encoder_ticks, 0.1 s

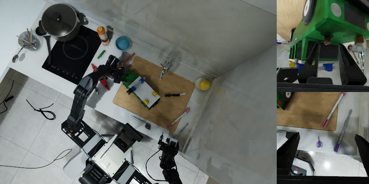R joints 50 59 -40 0 -34 2, 295 -202 200, 66 24 -71, 34 -94 -1, 93. L joints 7 95 -76 22 -39 -119, 419 270 99, 29 -57 -76, 89 45 0, 28. Camera 237 8 1458, 12 10 -99, 65 -76 1
2622,2717,1594,2049,1656,2076,93,2123,3134,1178,2300,1603,695,28

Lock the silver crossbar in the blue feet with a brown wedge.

2622,2717,1594,2049,1656,2076,93,2110,3143,1183,2282,1612,687,28
